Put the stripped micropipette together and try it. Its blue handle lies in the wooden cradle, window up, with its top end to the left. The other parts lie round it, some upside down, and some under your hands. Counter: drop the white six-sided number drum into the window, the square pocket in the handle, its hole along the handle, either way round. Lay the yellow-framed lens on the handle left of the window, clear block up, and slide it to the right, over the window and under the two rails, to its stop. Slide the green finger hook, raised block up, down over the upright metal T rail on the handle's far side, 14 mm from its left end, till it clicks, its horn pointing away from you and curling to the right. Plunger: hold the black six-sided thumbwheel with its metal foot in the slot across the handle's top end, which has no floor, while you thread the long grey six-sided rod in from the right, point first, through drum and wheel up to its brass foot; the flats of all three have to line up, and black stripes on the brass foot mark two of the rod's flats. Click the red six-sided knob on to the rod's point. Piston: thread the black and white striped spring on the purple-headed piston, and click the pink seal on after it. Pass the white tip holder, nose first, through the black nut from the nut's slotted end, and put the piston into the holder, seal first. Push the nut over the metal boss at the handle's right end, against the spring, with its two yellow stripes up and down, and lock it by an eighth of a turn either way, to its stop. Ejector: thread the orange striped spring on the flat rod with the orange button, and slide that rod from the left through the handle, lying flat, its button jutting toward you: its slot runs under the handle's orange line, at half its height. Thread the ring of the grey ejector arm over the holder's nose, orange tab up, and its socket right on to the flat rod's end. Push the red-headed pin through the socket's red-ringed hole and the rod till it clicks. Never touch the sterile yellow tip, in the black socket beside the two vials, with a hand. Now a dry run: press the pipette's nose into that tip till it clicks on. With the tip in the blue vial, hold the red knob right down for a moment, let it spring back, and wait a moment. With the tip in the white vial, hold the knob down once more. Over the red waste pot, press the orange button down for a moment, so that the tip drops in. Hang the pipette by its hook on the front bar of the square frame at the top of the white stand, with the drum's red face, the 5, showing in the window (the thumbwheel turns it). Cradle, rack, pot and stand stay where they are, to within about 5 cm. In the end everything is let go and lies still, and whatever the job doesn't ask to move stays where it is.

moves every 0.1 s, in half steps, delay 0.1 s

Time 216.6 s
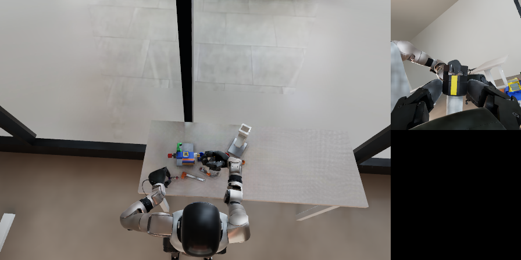C561 R515769356413466465453538580033e544756310 L467799344540590519487485598014e434753290

L518422505519528525490
L518422507519528525490
L520422507519528525490
L520424507521528525490
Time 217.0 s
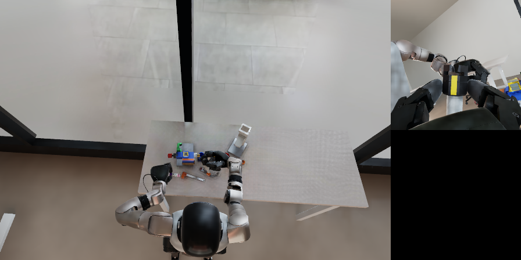C561 R515769356413466465453538580033e544756310 L470785345530593523508474596014e431746293

L522426507521528525490
L523428509519528525490
L525430511519528525490
L527432511519526523490
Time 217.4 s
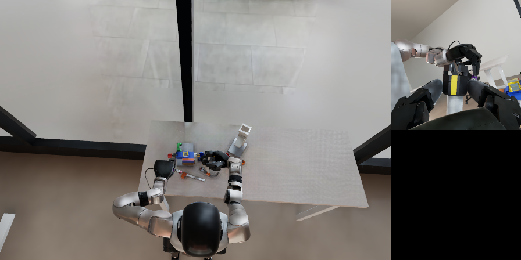C561 R515769356413466465453538580033e544756310 L474773347521593529529466589014e430738299

L529434512519526523490
L531434514521526525490
L533436518521526525490
L537438518521526525490e511474523
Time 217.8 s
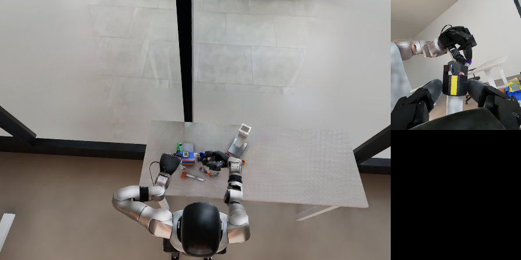C561 R515769356413466465453538580033e544756310 L480761349514592536549462578014e431731304

L539444520519526525490e513480523
L543442526521528525490
L548442529523528525490
L550448529523528525490
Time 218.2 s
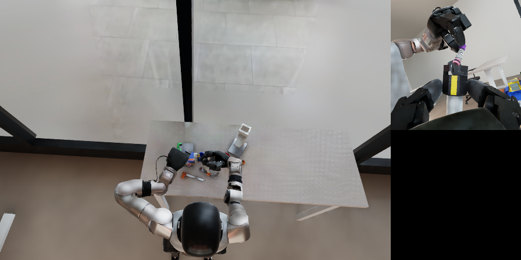C561 R515769356413466465453538580033e544756310 L487752353507590544568463564014e434726309

L554458531521526525490
L554464533521524523490
L535474526515514515490
L528484527515512513490
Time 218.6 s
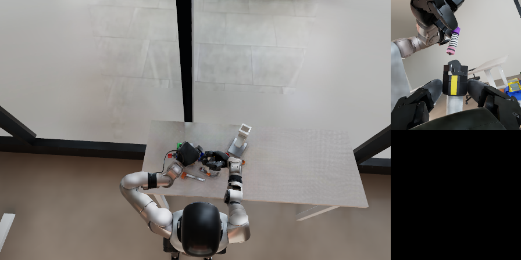C561 R515769356413466465453538580033e544756310 L498746357503585553584469545014e440722316

L529488524515512511490
L535486526517514511490
L527484523514510507490
L519488517514508505490
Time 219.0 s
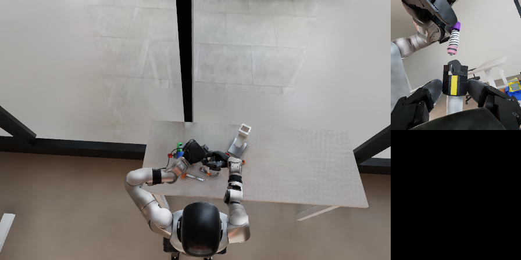C561 R515769356413466465453538580033e544756310 L502746359501583556589473538014e443722319

L515494513512508503490
L515494511512508503490
L515494509510506503490
L513494509510506503490
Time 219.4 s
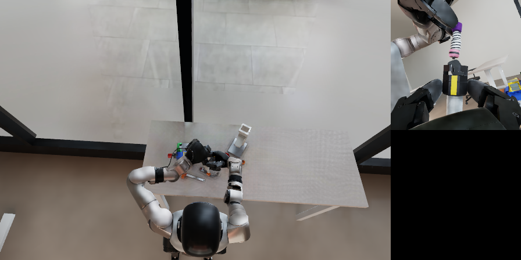C561 R515769356413466465453538580033e544756310 L505748360500581559592476532014e445722320

L513494509512506503490
L511490509512506501490
L508486508510504499490
L504484508508500498490
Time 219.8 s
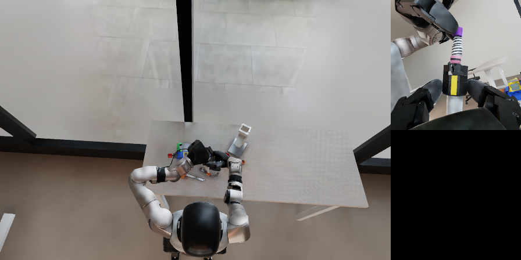C561 R515769356413466465453538580033e544756310 L506750361500579561593479528014e446723321

L504482508506500496490
L504482508506500496490
L502482508506500496490
L502484506506500496490
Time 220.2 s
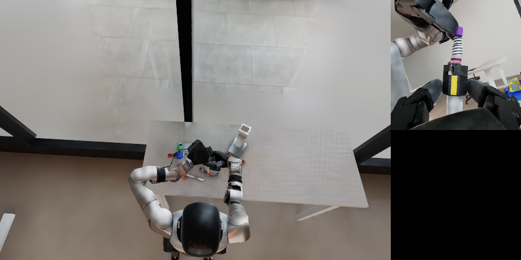C561 R515769356413466465453538580033e544756310 L506750361500579562594478528014e447723321

L502488504
L500492504
L500494502
L500498502
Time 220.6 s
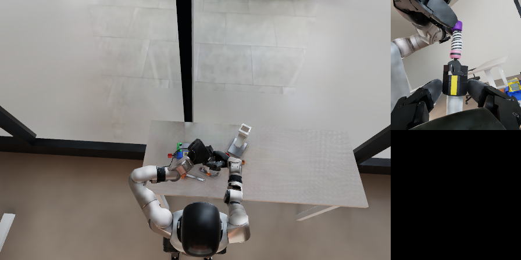C561 R515769356413466465453538580033e544756310 L507748361501578563593476527014e447723321

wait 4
L500504498502500500490
L502506496504498502490
L502510494
L504516492
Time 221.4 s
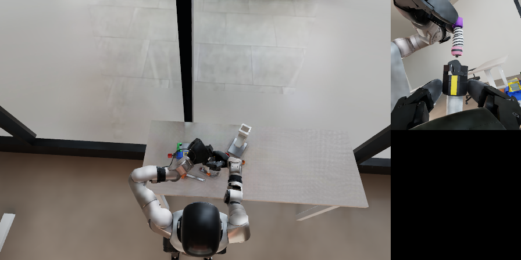C561 R515769356413466465453538580033e544756310 L507748362501576565593475527014e447723321

L502518494
L502518494
L502518494
L502518494
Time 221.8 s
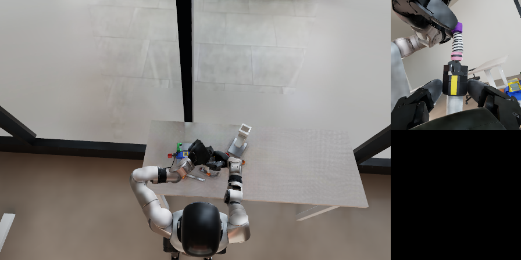C561 R515769356413466465453538580033e544756310 L507750361500575566593475528014e448724322

L504518494
L504518494
L504518492
L502520494
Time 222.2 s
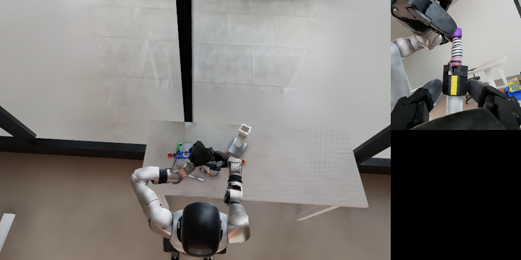C561 R515769356413466465453538580033e544756310 L508751361501575566593475527014e448725322

L502522492
L504524492
L504524492
L504524492
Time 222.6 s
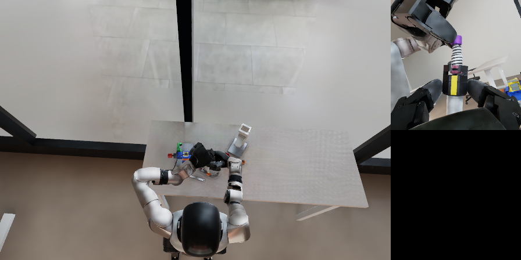C561 R515769356413466465453538580033e544756310 L509754360501576566593475527014e449727322

L502520494
L502520494
L504522492
L504522492
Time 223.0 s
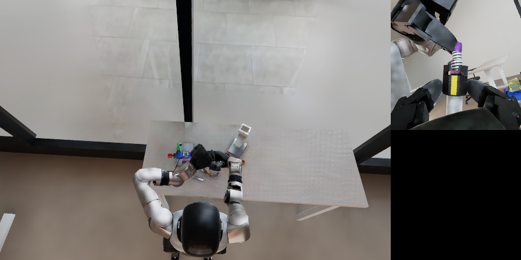C561 R515769356412466465454538580033e544756310 L509756359501575566593475528014e450728322

L504520492
L502516492
L502514492
L502514492
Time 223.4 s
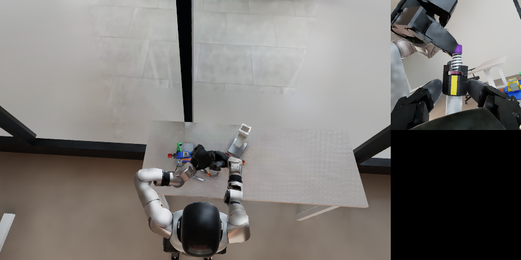C561 R515769356412466465454538580033e544756310 L510757359500575567593475528014e450729323

L502514492
L502514492
L500512494
L500508494
L500504496
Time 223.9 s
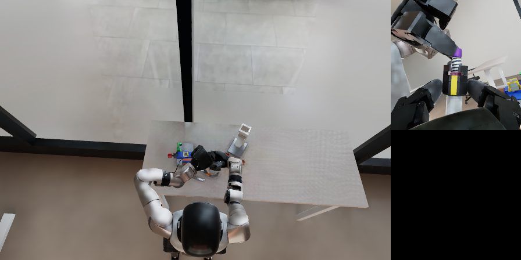C561 R515769356413466465453538580032e544756310 L510758358500575566593475528014e450730323

hold
hold
L500496504
L500496502
